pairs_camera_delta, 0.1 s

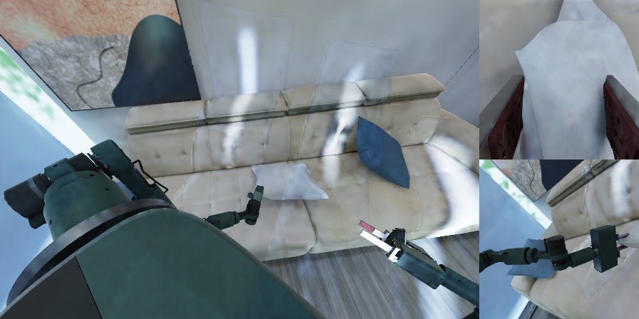R 382 214 496, -73 -44 52, 56 4 83, 85. L 116 198 978, 24 -24 94, 21 -93 -30, 32. Base. Head 40 49. Camera 1015, -7 -67 -74

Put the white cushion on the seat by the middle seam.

R: position x=+0 y=+0 z=+0 rotation rx=+0.1 ry=-0.1 rz=+0.0 grip=+1 | L: grip=-32 | base forward=+0 left=+0 turn_left=+0.0 | head pan=+0.0 tilt=-0.1
